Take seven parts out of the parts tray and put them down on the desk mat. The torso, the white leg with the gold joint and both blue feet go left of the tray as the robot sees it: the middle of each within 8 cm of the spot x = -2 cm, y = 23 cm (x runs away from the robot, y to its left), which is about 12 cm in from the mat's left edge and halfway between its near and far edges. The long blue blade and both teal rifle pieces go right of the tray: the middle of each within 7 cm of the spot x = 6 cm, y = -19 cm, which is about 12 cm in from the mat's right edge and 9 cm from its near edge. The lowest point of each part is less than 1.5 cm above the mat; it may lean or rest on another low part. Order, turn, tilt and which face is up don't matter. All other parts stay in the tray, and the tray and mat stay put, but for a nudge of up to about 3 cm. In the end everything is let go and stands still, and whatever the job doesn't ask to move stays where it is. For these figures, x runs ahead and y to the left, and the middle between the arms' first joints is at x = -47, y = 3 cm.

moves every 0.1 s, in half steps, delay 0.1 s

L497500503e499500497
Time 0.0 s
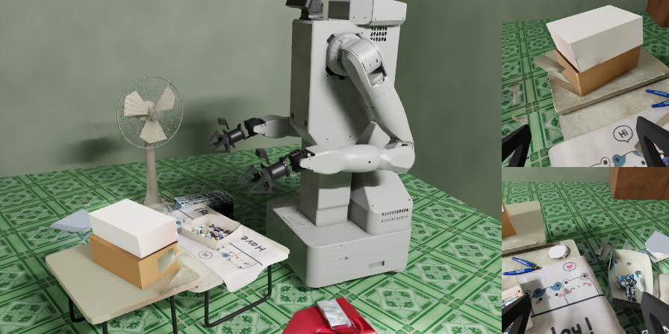C520 R455662750412536469466498594089e606652800 L494660633412533467466503594089e643653692

L489496507502504501500e495504490
R499498504 L477496517502506501500e490506481
L465498526502510501500e482510472
L450496538504514501500e476514462
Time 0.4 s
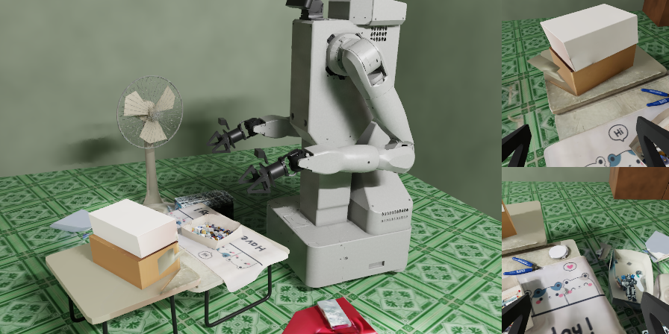C520 R455662749412536469466499594089e606652800 L491661637411534471470502595089e641653689

L445496542506516502500e470516453
L441496551506518500500e466516445
L439498557504520499500e462514440
L439500563503522497500e458514434
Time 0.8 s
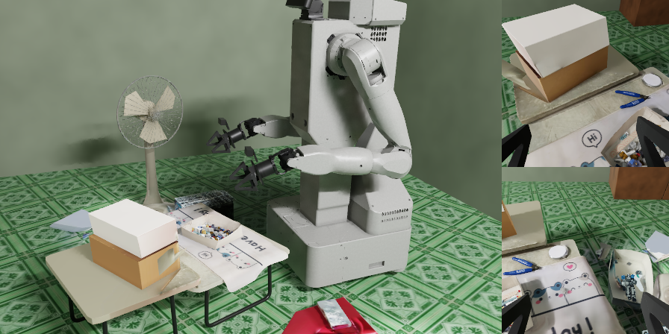C520 R455662750412536469466498594089e606652800 L482662648408535483480497598089e637655683

L440504566504524495500e455512429
L444506567502526494500e453510424
L449512567500526494500e450506420
L456518565499526491500e449502418
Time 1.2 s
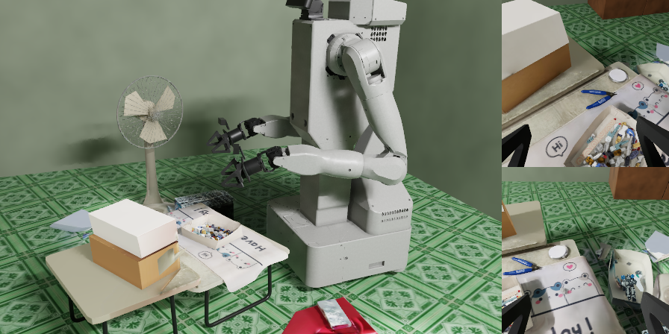C520 R455662750412536469466498594089e606652800 L472665664408540501498493600089e630657671

L463526561497526486500e447498415
L470530553495526485500e446494413
L478534545493524485500e446490413
L486542533491522484500e451484412
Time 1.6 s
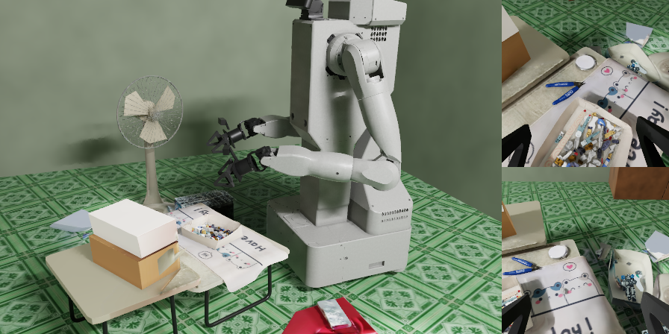C520 R455662750412536469466498594089e606652800 L467672680414549518516492598089e621657656

L494550523490522481500e452480415
L501554509488520481500e454476415
L503554497486516480500e455474418
L509554486486514480500e458470421
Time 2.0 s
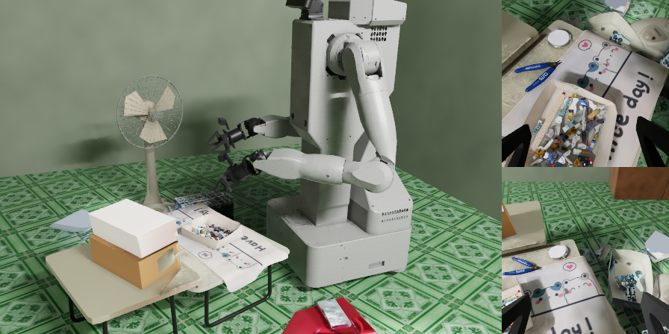C520 R455662750412536469466498594089e606652800 L468684689426561528530493595089e612654641

L511554474485514482500e460468426
L513552462485512482500e465466430
L514550454483508481500e468466435
L516544450485506482500e472466441
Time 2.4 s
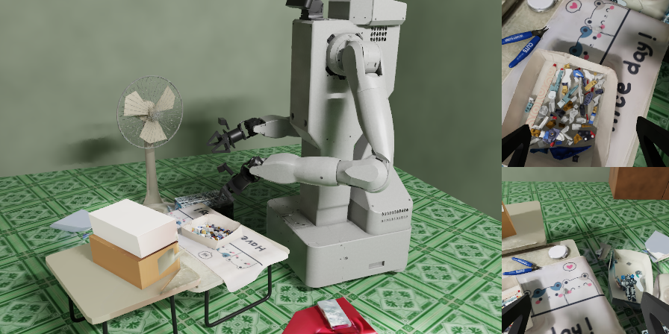C520 R455662750412536469466498594089e606652800 L473697688439573529539496592089e606649629

L514538450486506485500e476468447
L513532447488504487500e481470453
L511526451489502490500e484472460
L508518458491502490500e488478468
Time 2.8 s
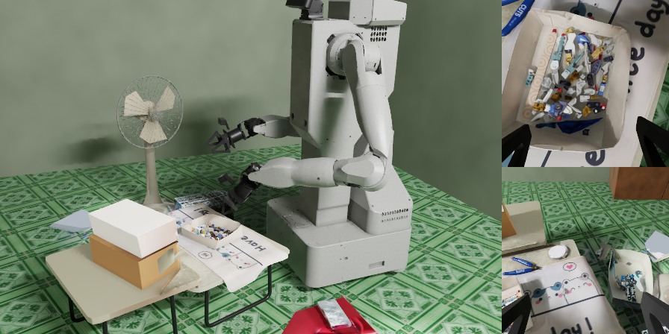C520 R455662750412536469466498594089e606652800 L478706681449582526543498590089e602644620

L504512465492500493500e489482477
L497504473e493488485
L493496483e495492490
L494496487
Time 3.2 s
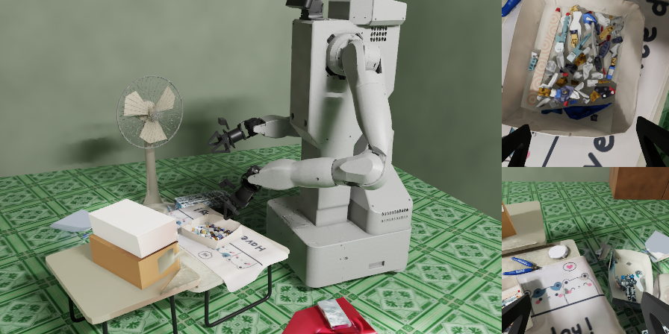C520 R455662750412536469466498594089e606652800 L480709677453585523543500590089e601641617

L495494490
L494494492
L494494492
L494494492
L494494492
L498498495
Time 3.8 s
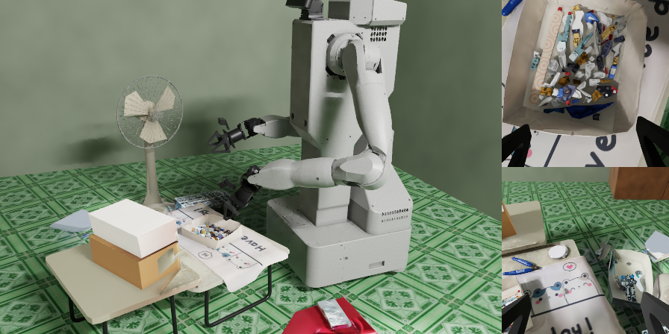C520 R455662750412536469466498594089e606652800 L480709677453585523543500590089e600641616

hold
hold
hold
R499508497503490497460 L492502504499502497460
R498514495508482494460 L487502506499502497460
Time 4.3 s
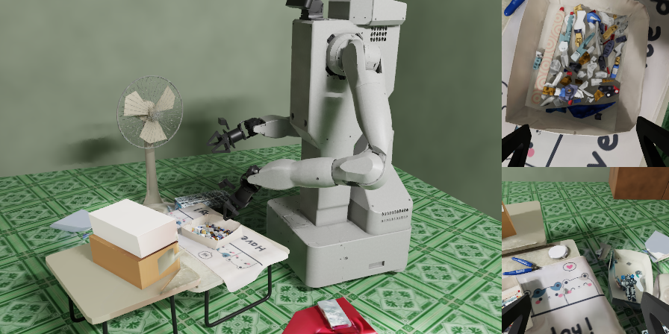C520 R455662749412536468465499594082e606652801 L479709676453585522543500590082e600641616

R492528493513472492460 L471506511497502497460
R484538492516466491468 L462508524498502495476e440500506
R483544489517464489484 L454510533498504493492e428498506
R482542491516464491495 L448502528498504495500
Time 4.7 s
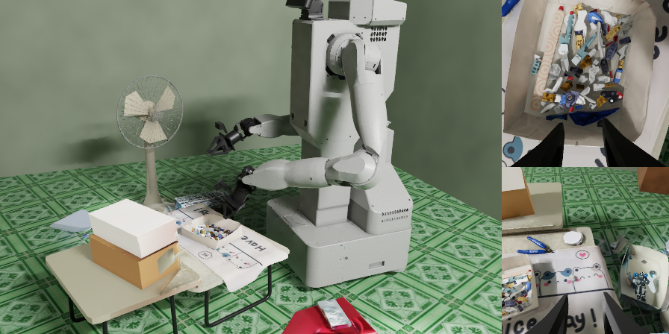C520 R455669747423544455447495585025e598652812 L476711679457588522544500590032e593641617

R483542488516464491500 L439500516497502497500
R483546488517464489500 L445504523497502497500
R483544489517464489500 L454510528498504495500e430492511
R479540493516464491500 L456510533498504493500e425486507
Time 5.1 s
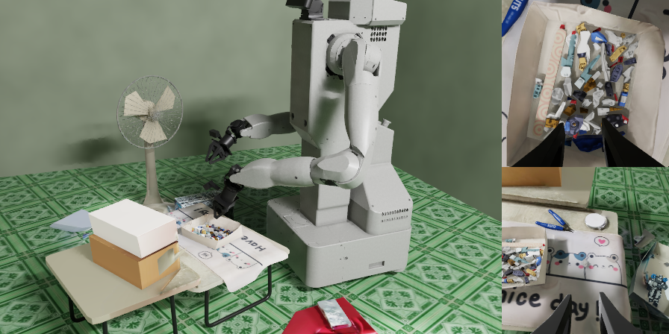C520 R453679743442556440425492565022e580650827 L466713683461590520546501589031e580641620

R479540494518464492500 L451506525498504495500
R479540493518464492500 L435496515494502498500
R477540494516464491500 L443500522497502497500
R474538495515466493500 L454510533498502495500e427482519
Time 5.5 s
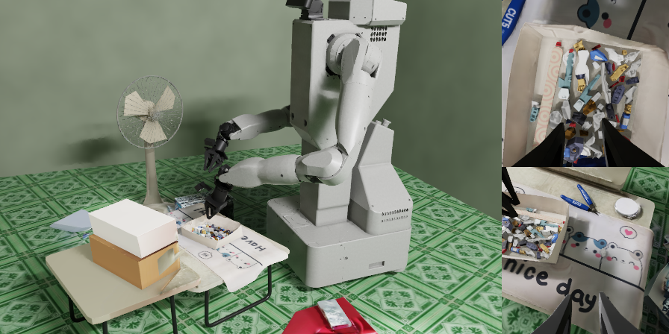C520 R452687741462565435411494546022e564647836 L458715685464592518547500588031e569640623

R472538496517466493500 L461518533498504493500e426476516
R473536492515464493500 L456518527496504492500
R472532494515464493500 L450506510
R469524497515470495500 L466504511498502499500e454480509
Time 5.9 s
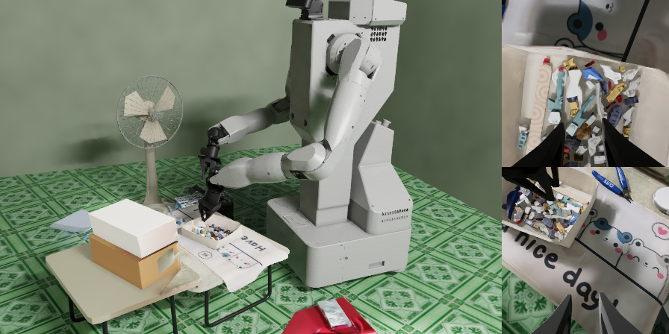C520 R451697738485574434402498520022e546643839 L452720690470594517549500587031e558637626

R474510501509480499500 L491510514e465478496
R480502501504488499500 L496518505
R493504502504492499500 L483510494
R499508502505494498500 L486512497
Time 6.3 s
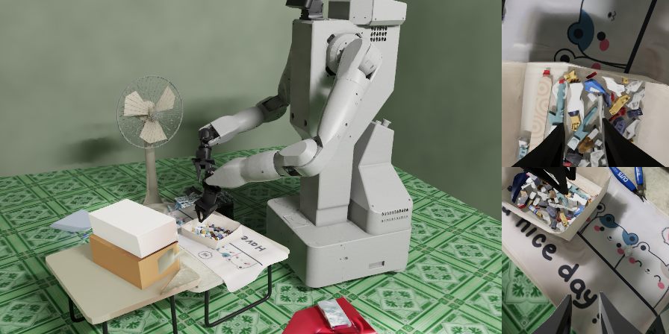C520 R447699738495578437400499507022e535641838 L450722691471594517549499587031e552634627

R498502499503494499500 L492512506e475482498
R493502502503494499500 L495516509e472478496
R492502504503494499500 L489510502
R495502502504494499500 L480502497
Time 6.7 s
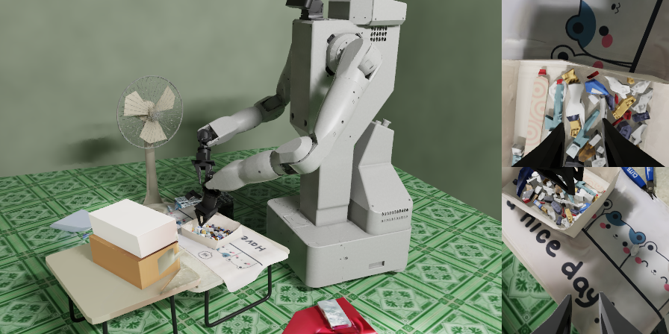C520 R448700737499579439400501503022e533641837 L450726691472595517550499587031e548632627

L487500502
L497502508e489494500
R497500503 L499500508e492494499
R499500504 L498498506
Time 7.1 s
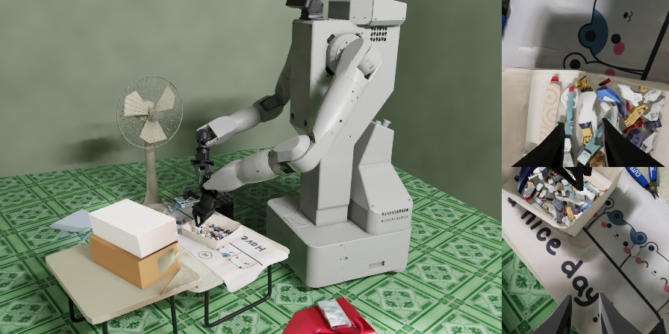C520 R447700737500580440400501501022e531640837 L448727690471594516550500587031e547631627

L494496504
L496498505
L499500504
hold
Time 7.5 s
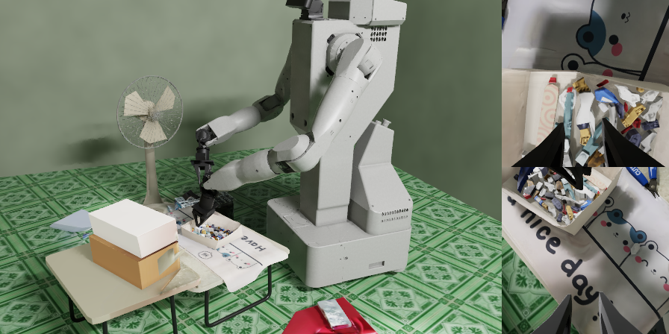C520 R447700738500580440400501501022e531640837 L448726690471594517550500587031e546631627

hold
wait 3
L500512500
L499524502500502500500
L503528503
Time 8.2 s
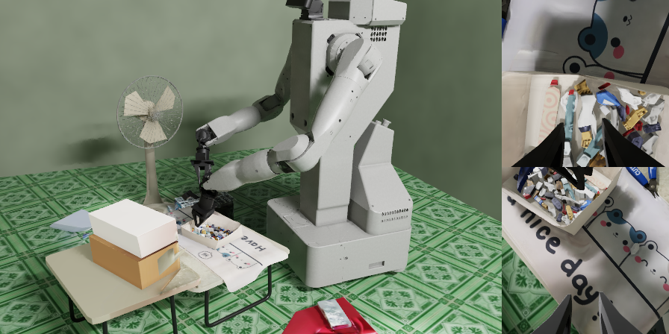C520 R447700738500580440400501501022e531640837 L447727690470594517549500587031e546631628

L503524503
L501514504e485490501
L501514503e485488499
L500512500
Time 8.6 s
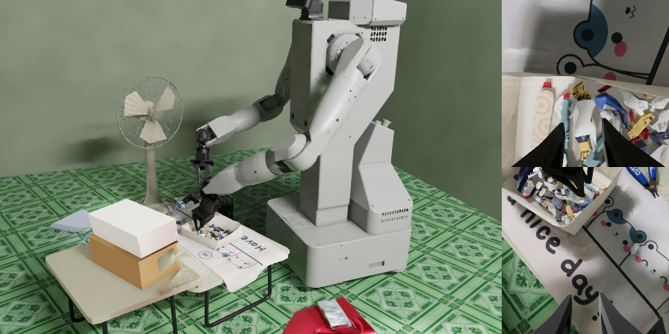C520 R447700738500580440400501501022e531640837 L449733691472594517551499586031e544631629

L490504499
L498508499
L500510500
L501508503
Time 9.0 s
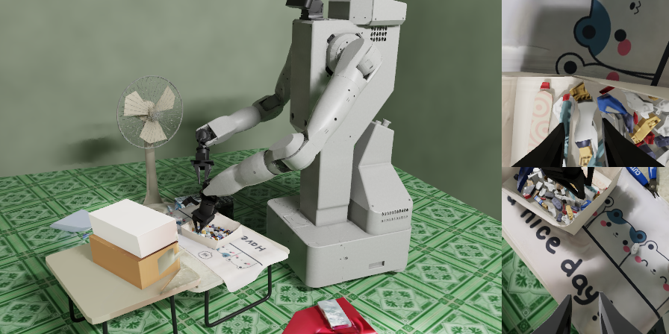C520 R447700738500580440400501501022e531640837 L447733691471594517550500587031e543630630

L502506501
L504506499
L504504499
L504504499
L504504499
L504504499
L504504499
L504502499
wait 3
L502502501500502500468
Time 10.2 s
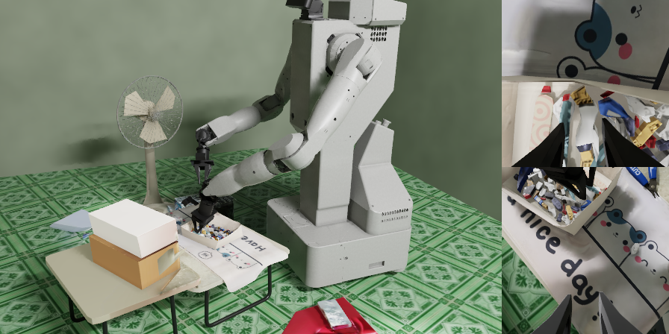C520 R447700738500580440400501501022e531640837 L446734691470594517550500587031e543630630

L502502501500502500468
L504502501501502498481
L503502499501500498483
L502502501500500500483
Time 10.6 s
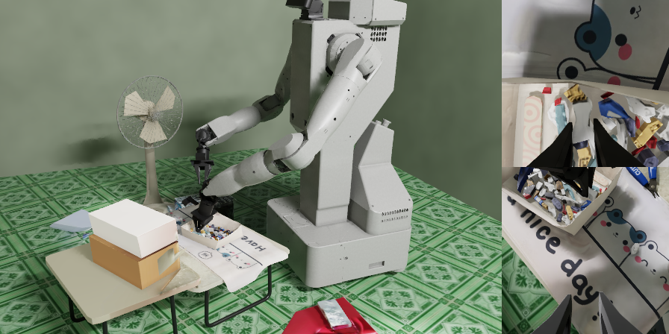C520 R447700738500580440400501501022e531640837 L446733691470594517551501586017e543630630

L503502499500500500483
L499484496
L496468492
L496448488
L488434485
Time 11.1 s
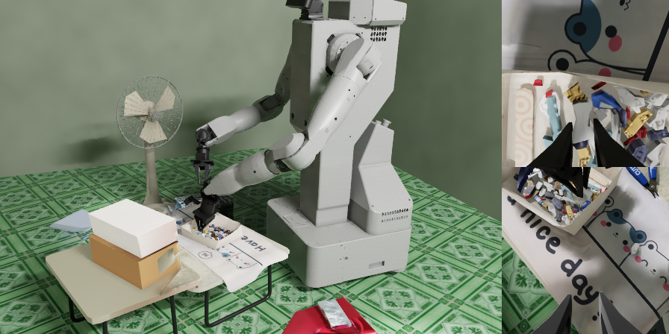C520 R447700738500580440400501501022e531640837 L449732691473595518552499585017e544630628

L481424487
L481426489
L486452493e491474478
L489476496e490482488
